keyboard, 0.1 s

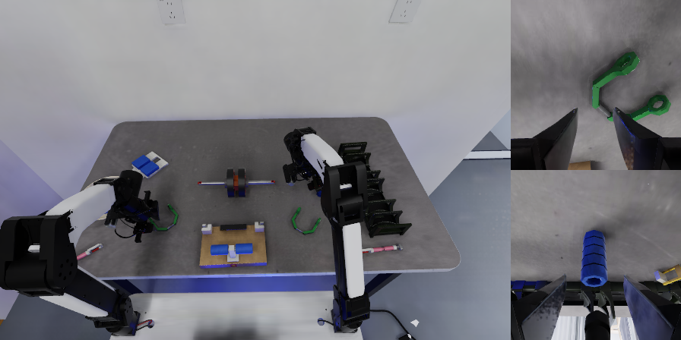R 233 730 561, 50 87 5, -8 -1 100, 53. L -334 759 403, 16 98 11, -4 -11 99, 35. Camera 815, 0 76 64, 100 0 0

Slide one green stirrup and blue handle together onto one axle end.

R> d1 f1 q2 L> f6 w1
